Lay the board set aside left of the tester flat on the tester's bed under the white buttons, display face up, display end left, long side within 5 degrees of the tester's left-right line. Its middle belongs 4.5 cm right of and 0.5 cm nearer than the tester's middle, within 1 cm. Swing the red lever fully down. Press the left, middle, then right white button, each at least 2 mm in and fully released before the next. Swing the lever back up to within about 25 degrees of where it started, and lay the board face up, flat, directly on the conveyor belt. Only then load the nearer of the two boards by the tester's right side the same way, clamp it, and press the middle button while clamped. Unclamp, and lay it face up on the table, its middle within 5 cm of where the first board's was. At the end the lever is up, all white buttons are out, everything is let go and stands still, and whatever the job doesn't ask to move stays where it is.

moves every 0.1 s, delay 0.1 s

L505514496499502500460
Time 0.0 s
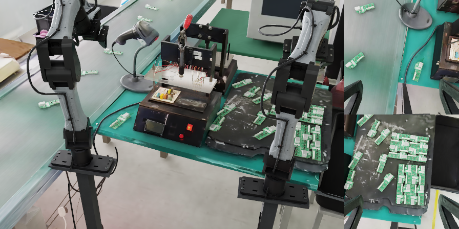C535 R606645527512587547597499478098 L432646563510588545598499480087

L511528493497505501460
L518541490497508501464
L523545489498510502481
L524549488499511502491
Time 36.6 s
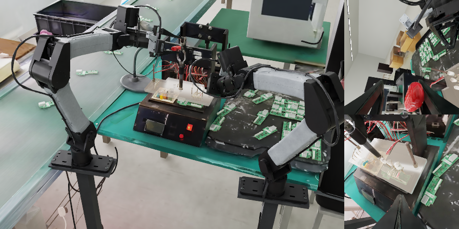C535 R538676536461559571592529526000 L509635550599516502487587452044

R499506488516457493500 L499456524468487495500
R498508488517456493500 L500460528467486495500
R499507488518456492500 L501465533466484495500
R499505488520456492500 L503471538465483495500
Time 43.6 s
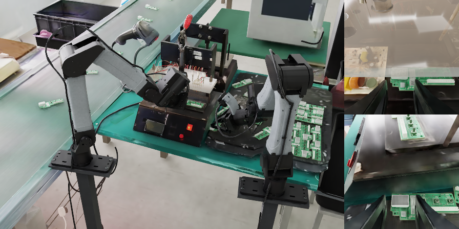C535 R540712539424551540547501588039 L510695556531551581594500465035

L504504513
L503504508
L503505505499503501500
L503507504499503501500
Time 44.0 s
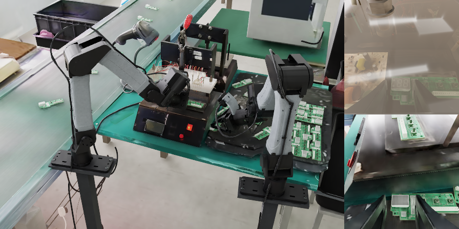C535 R540712539424551540547501588039 L510696557531550581593500464035

L502508503499503501500
L501506503
L500505503
L500504503
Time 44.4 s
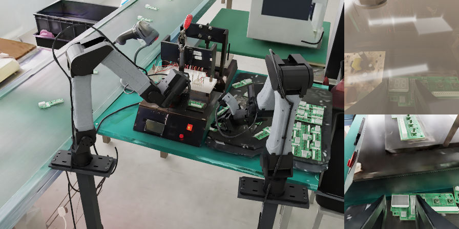C535 R540712539424551540547501588039 L511697557531550581593500464035

L499504503
L499503503
L499503503
L499503501
L500503500
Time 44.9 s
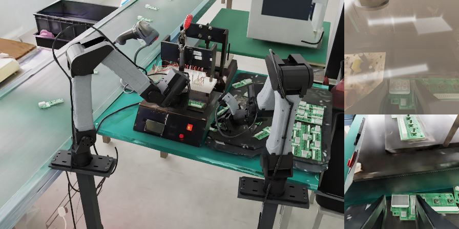C535 R540712539424551540547501588039 L511697558532551580593500463035

L500502500
hold
hold
hold
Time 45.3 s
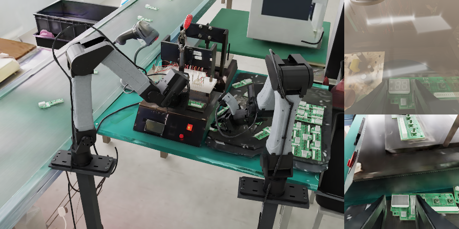C535 R540712539424551540547501588039 L511698558532551579592501462035

L500501500500499500477
L500500500500499500477
L500500500500499500489
L500500500500499500489
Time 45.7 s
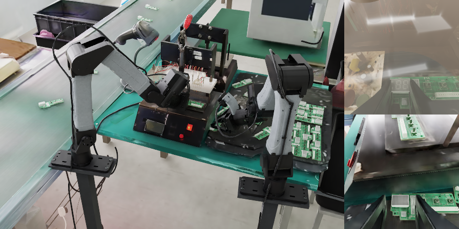C535 R540712539424551540547501588039 L511698558532552579592501462023

L500499500500499500489
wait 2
L499498501
L499498501501498500490
L500489499502498497490
L500481497502497494490
L503473491501497491490
L506465486500497489490
L503462475499499490490
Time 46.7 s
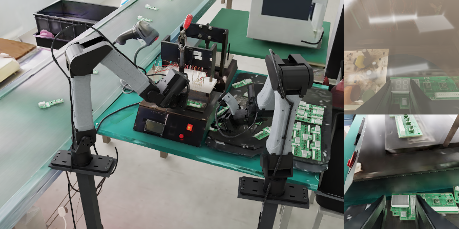C535 R540712539424551540547501588039 L509696555530554579593500464023

L499461469498500492490
L476472473498500497490
L458482481499499500490
L441494496500497501490
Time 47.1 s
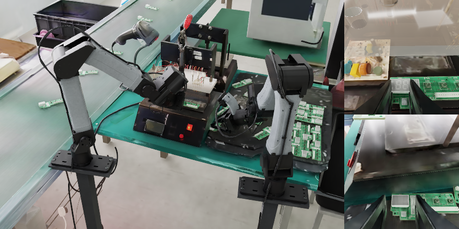C535 R540712539424551540547501588039 L502691547529557577593501464023

L434503506501496502490
L434504514502496501490
L438503515
L444502514502502500490
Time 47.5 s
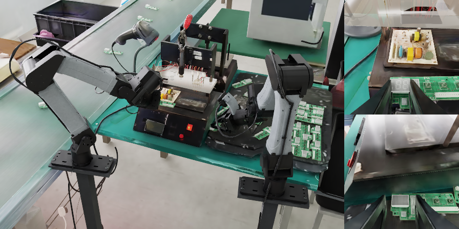C535 R540712539424551540547501588039 L478693551521557580596502473023

L449502514503504499490
L450503516503503499490
L450505518503503499490
L450511523501501500490
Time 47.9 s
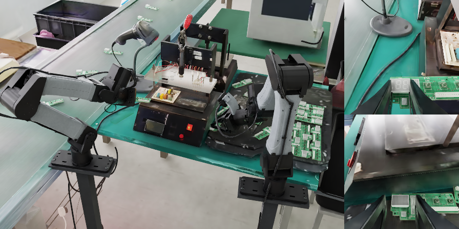C535 R540712539424551540547501588039 L455694559514554583599500483023

L451518527499499501490
L456514536500499501490
L459510543500499501490
L460508546501499501490
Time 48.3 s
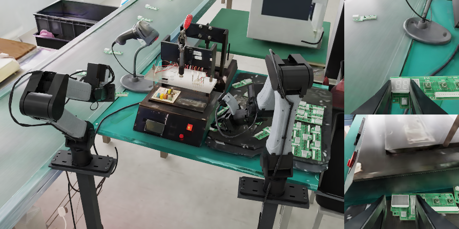C535 R540712539424551540547501588039 L432701573500555583600500500023

L459502550504498500490
L458498553506497500490
R500500501500501499500 L456500552505496500490
R498501500 L456500551505496501490
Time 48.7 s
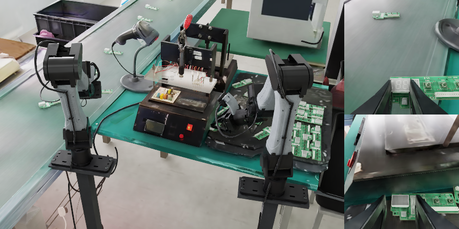C535 R540712539424551540547501588039 L414706589490554583599499512023

R495502500500500499500 L456498550506496501490
R496505500 L468505540505498501490
R498508500 L479513530503500501490
R500510500 L493519516
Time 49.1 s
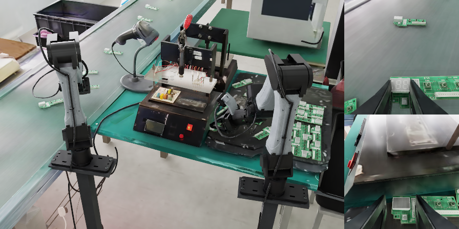C535 R539712539424551540547500588039 L403711599484553583598500519023

R500510499 L499521508501504500490
R500510499 L502513505502504500490
R499509500 L502508504502504501490
R500507500 L503501503503503501490
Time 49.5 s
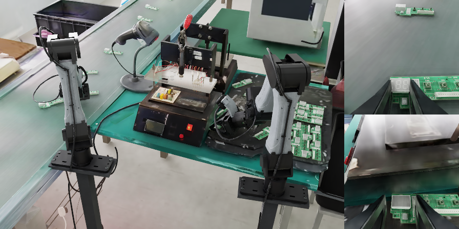C535 R539715539424551540547500588039 L402718601484553584598500519023

R500504500 L503500502501503500490
R500502500 L503500500500503500490
R500502500 L503500500500503500490
L503500500500503500490
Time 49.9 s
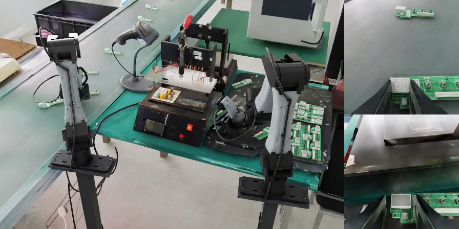C535 R539715539424551540547501588039 L402718602484552584598500518023

L503500500500503500490
L503500500500503500490
L503500500
L503500500
L502500500
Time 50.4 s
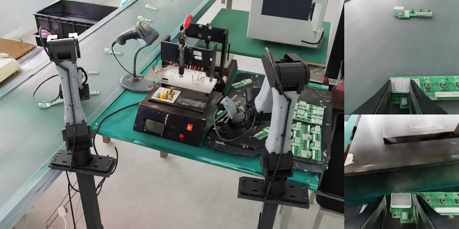C535 R539716539424552540547501588039 L403718602486552584599500516023

hold
hold
hold
hold
R499500500500500501474 L499500500500500500521
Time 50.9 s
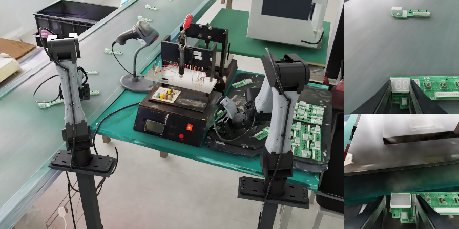C535 R539716539425552540547500588032 L403718602487552584599500515026

R499500500501500501474 L499500500500500500521
R500501499500500500487 L499499500500500500513
R500501499499499500490
R500501499499499500490 L499486504503500501500
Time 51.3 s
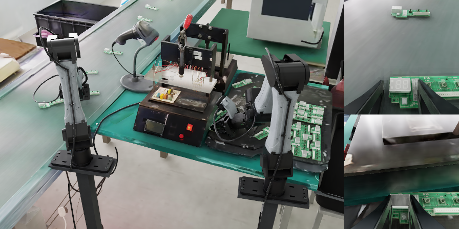C535 R539716540424551541548500588023 L403718602487552584599500515043

R500501500500499500490 L498472507505500501500
R499500500 L502463502505502501500
R498499499501497500490 L506453498507504500500
R504483506504500500490 L517443492508509498500
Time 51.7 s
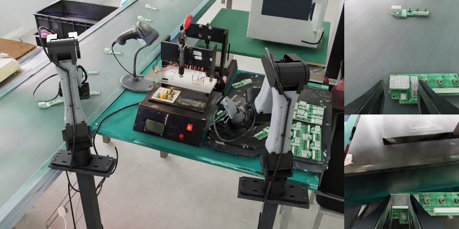C535 R539716539424551540547500588023 L404711600489552584599499513043

R509466514507502501490 L527442484507513496500
R514463506504509500490 L538436480507518495500
R517462501501515499490 L544430479508521494500
R517456496500526498490 L549428477508523493500
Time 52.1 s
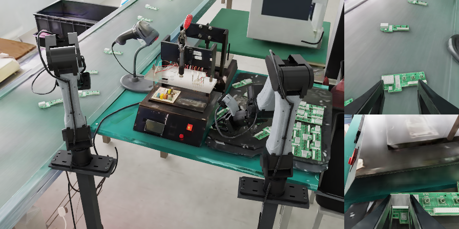C535 R541709538426553542551502586023 L412696593503552585600493501043

R518455492499536498490 L552426477508524493500
R507455494502542499490 L552426476508525493500
R499459498505546502490 L555424475509525493500
R492467506504548505490 L556428472508526492500
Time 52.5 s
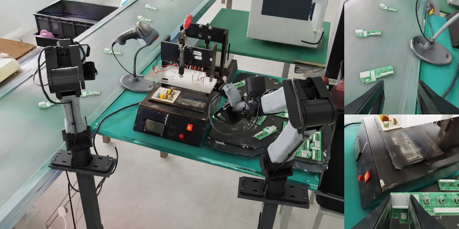C535 R538694532442552562572498570023 L426680582526553581597482481043

R492471514503550508490 L557431470507526491500
R491473520504551510490 L558432470506526489500
R488464524507552513490 L560434470505527488500
R483463523508551516490 L563438475504529486500
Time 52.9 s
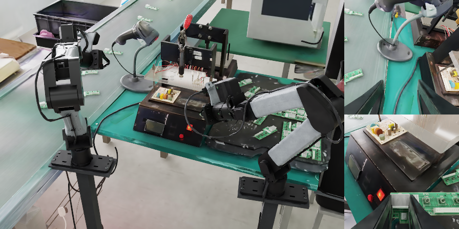C535 R525692531469554578593500537023 L445662571554549569584470455043

R481463522509550518490 L565443479502530485500
R478467523509549519490 L567446485500532483500
R474471523510547520490 L568449488499532482500
R473479527510543515490 L567449490500532482500
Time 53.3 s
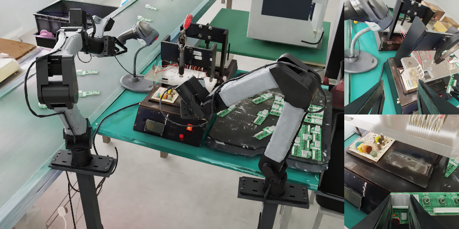C535 R515691534502555583600501497023 L465648568579539547561459432043

R472486530510539511490 L567447490500532482500
R482490527509531504490 L566446494501532483500
R490492521507523498490 L565448495502532483500
R496487515508515501490 L563456502501530486500
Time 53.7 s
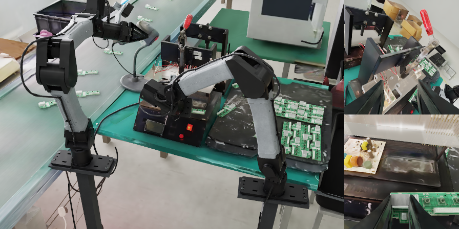C535 R511695539529557577595491472023 L483636570594526523533454418043

R495483513511509506490 L562463508499528489500
R497481511511506506490 L555474514497523493500
R498481510509504504490 L548482516496518495500
R498482509509503503490 L536490510494513498500
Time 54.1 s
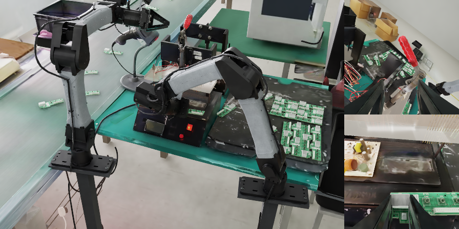C535 R510694540532555577594494466023 L503631578598520497508447415043

R499484509508502502490 L528493505493510499500
R500486507506502502490 L517492499496507499500
R499489505504501501490 L511489495500505498500
R499492503503501501490 L507487492501504497500
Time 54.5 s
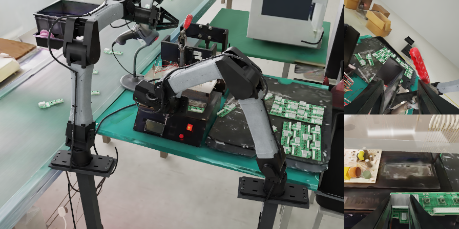C535 R509691542532551580593497464023 L507632581598520492505442419043

R500496501 L507487492502504497500
L507488492502504498500
L506489492502503498500
L505491494501503498500
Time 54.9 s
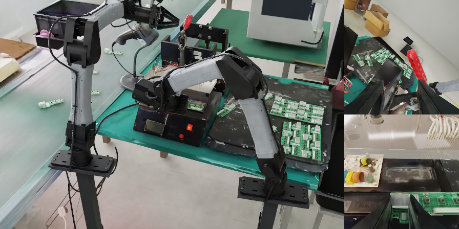C535 R509690542532550580593498464023 L508630580598519490503443418043

L503496497
L501496498
L501498499
hold
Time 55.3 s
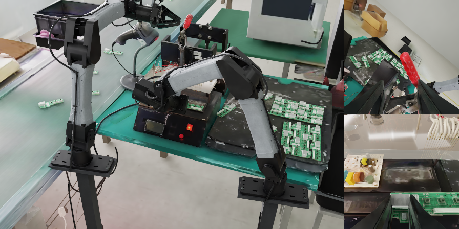C535 R509690542532550580593498464023 L508630579598518488501443418043

hold
hold
hold
R500505508498498498490
R501509516496497495490
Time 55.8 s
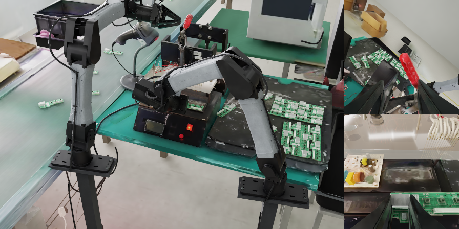C535 R509690543532550581593499464023 L509629579598518488501443418043

R504513526496498495490
R505517532496499494490
R505518530496499495490
R503517527497499496490
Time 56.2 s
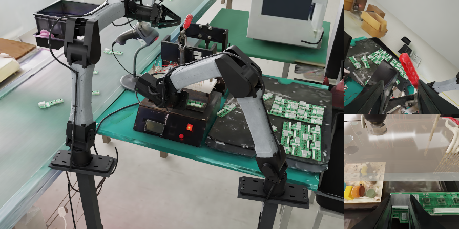C535 R510693553533550580593499462023 L509629579598518488501443418043

R502514519498498498490
R501513514498498498490
R501514507497498497490
R502516503497498496490
